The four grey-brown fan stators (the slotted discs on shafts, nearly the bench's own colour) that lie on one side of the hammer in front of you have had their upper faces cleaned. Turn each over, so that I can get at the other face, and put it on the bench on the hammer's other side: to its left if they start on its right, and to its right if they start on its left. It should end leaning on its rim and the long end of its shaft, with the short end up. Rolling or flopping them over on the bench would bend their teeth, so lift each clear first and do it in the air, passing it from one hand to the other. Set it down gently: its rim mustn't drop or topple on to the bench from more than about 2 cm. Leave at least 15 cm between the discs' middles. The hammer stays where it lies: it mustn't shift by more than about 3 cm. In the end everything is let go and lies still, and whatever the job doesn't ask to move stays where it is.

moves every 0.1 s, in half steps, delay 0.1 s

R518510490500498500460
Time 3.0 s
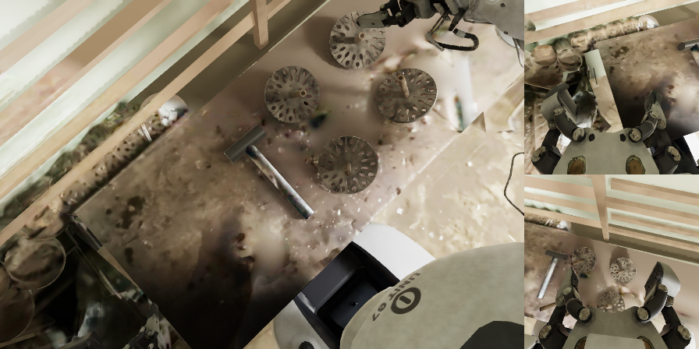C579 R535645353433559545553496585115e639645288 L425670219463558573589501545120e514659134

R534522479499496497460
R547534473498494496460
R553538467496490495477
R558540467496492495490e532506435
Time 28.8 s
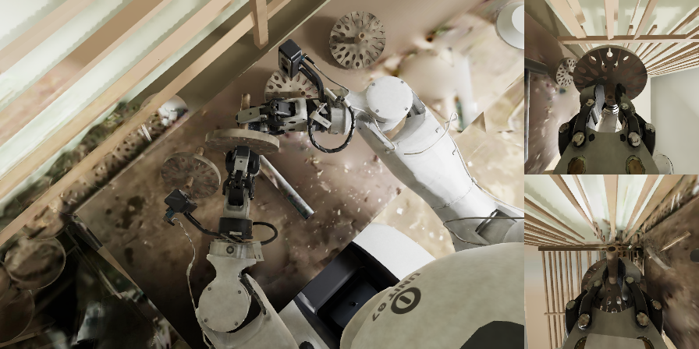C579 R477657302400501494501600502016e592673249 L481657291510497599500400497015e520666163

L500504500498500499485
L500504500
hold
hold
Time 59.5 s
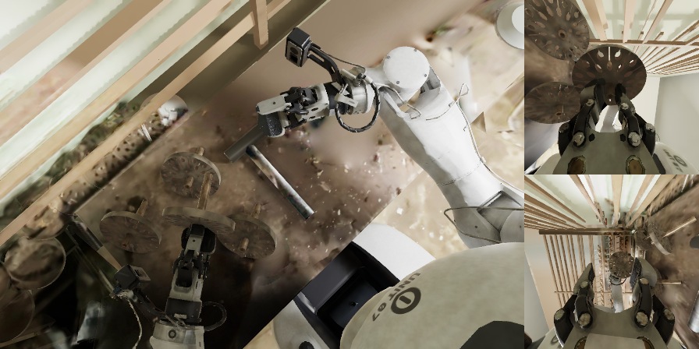C579 R486654302403498474498600501066e595673257 L461664256515513598501401513015e511662142

R516518512e527500509 L480508445484500504490
R518522509501502494500 L471514436481498505490
R512520507 L481504458489500503490
R513518510 L485508460489500503490
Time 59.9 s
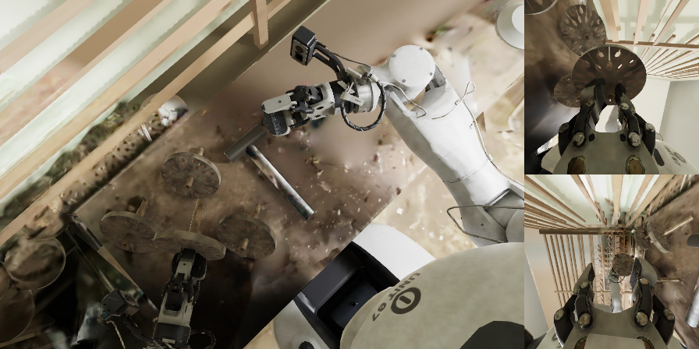C579 R488654302403498474498600501066e597673258 L456668246514526596502403526015e509659135

R514518511 L482518449485500505490
R516518512 L474526439481498505490
R513518510 L483514459486500503490
R513518510e522498506 L484520465486500503490
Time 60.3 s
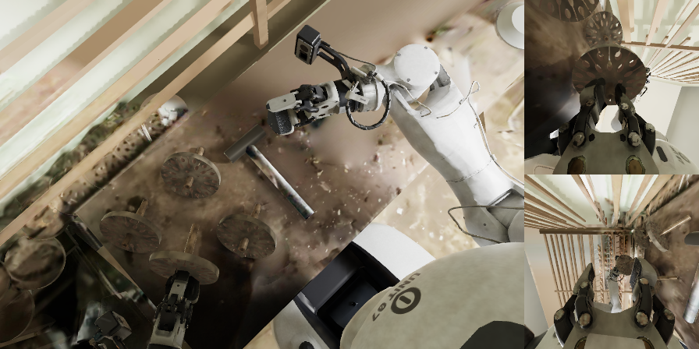C579 R490654303403498474498600502066e599672258 L453673236513538592504407537015e508656129

R517518510e525498508 L484534457484500504490
R515520509501502494500 L480538455484498504490
R517518510 L485538463486500503490
R520518513 L488540469489500503490
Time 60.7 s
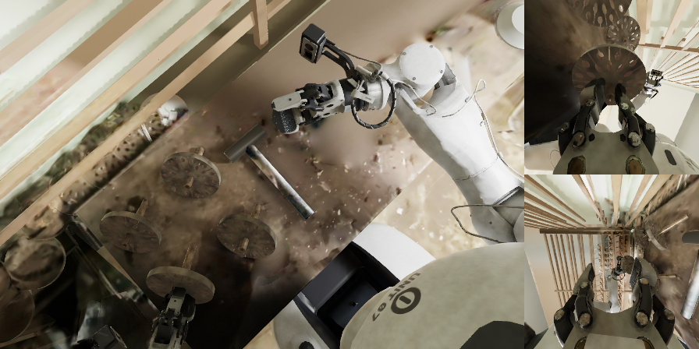C579 R493654303403499474498600502066e601672259 L450682228512549587506413548015e506653126

R514518511 L493524481493500500490
R516518512 L496518488
R519516511 L495522490
R516518512e524496507 L495518492
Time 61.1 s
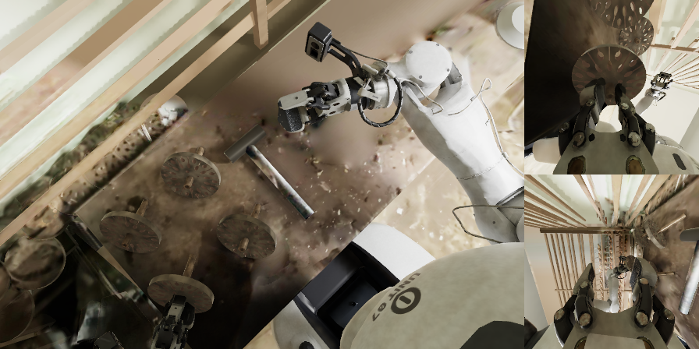C579 R496654304403499474498600502066e603672259 L449689224512552585507414551015e506653124

R514518511e525496508 L498514496
R514520508 L498514499
R514518508 L497516498
R511516509 L497506501
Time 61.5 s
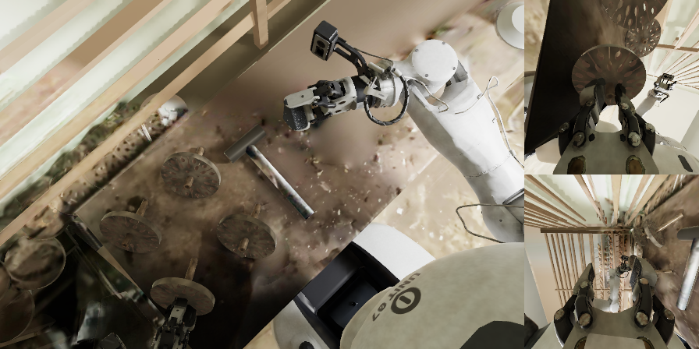C579 R498654305403499474498600502066e606672260 L449693223512552584506415552015e506653124

R508518510 L498502503
R505518508 L498502503
R505518508 L496504502
R504516509e515496507 L495504504
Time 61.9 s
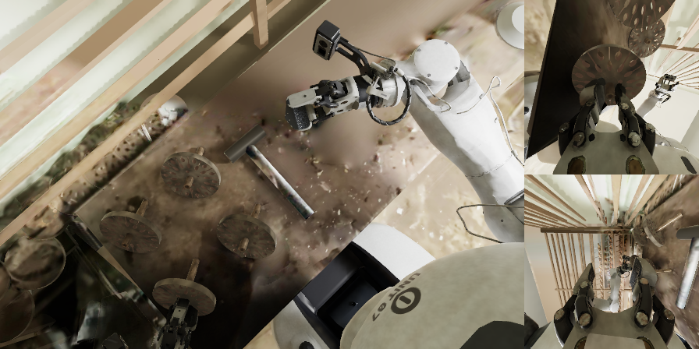C579 R498654305403499474498600502066e607671260 L449695222513552584506415552015e507653125

R504516509e516496508 L497504505
R502514504 L497502505
R502508501 L496502502
R499504502
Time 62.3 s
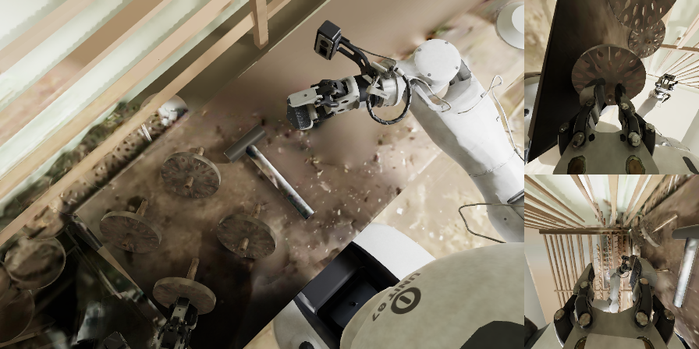C579 R499656306403500475500600502066e608671261 L449696223512551585507414551015e506653125

hold
hold
hold
hold
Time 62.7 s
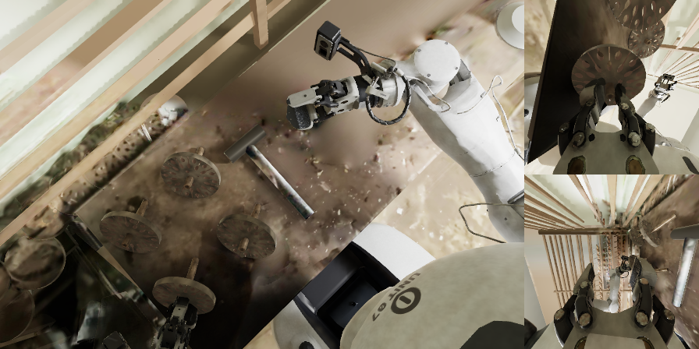C579 R499656306403501475500600502066e608671261 L448696223512551585507414551017e506653125

hold
L499502497499500502521
L499502497499500502521
L500500496498500499527
L502500497498500499514
L500488481500500500515
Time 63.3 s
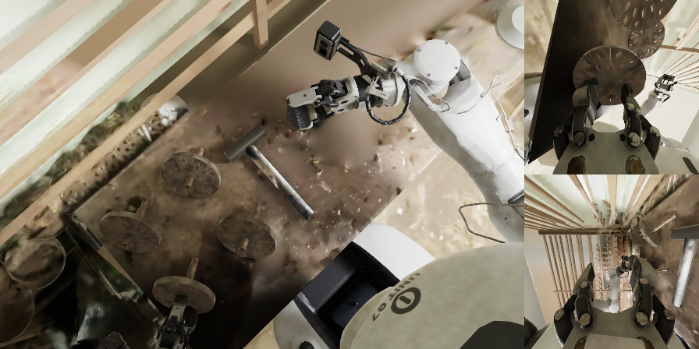C579 R499656306403501475500600502066e608671261 L448695222512551585506414551046e507652124

L496476465500500500510
L494466452499500502506
L494458449
L494454449
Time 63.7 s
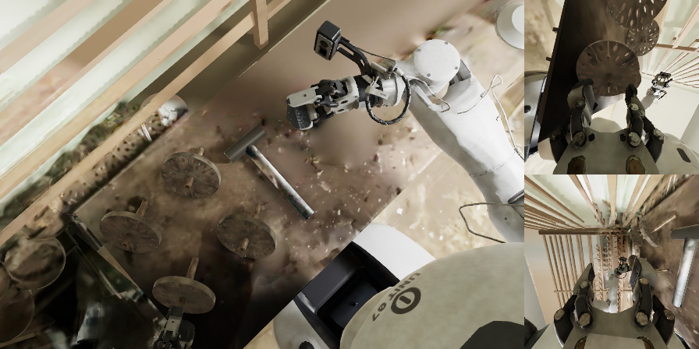C579 R499656306403501475500600502066e608671261 L448689215512551585506414550053e508649121

L494452449e498458457
L494456456e496456457
L496464460
L499480478
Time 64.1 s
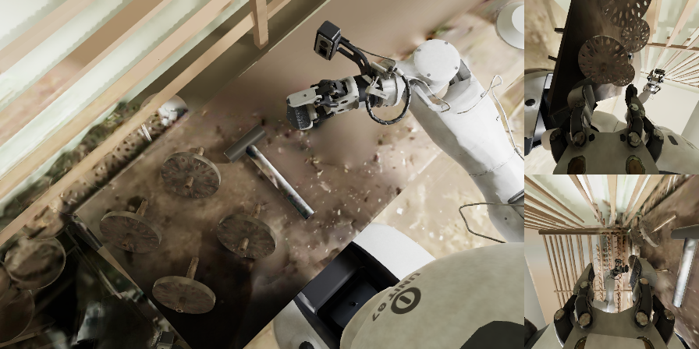C579 R499656306403501475500600502066e608671261 L446680206512551585506414550053e508644115

L498494492
hold
hold
hold
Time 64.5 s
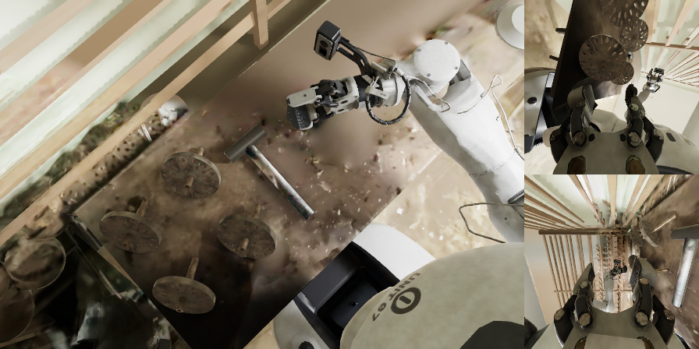C579 R499656306403501475500600502066e608671261 L446679206512551585507414551053e509643114

hold
hold
hold
hold
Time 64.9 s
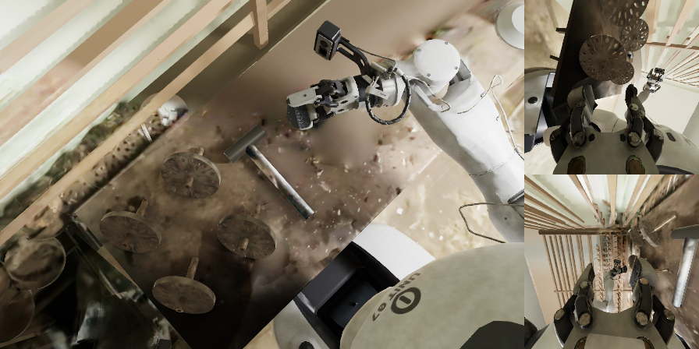C579 R499656306403501475500600502066e608671261 L446679206512551585507414551053e508643114

hold
hold
hold
hold
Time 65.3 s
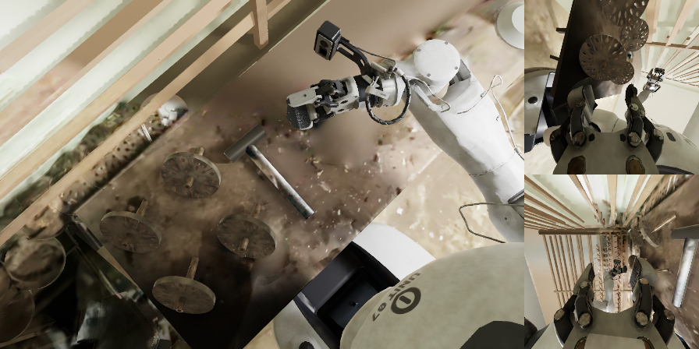C579 R499656306403501475500600502066e608671261 L446679206512551585507414551053e508643114

hold
hold
hold
hold
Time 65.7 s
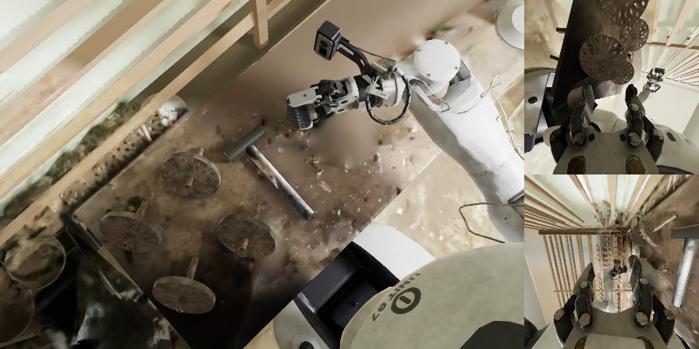C579 R499656306403501475500600502066e608671261 L446679206512551585507414551053e508643114

done
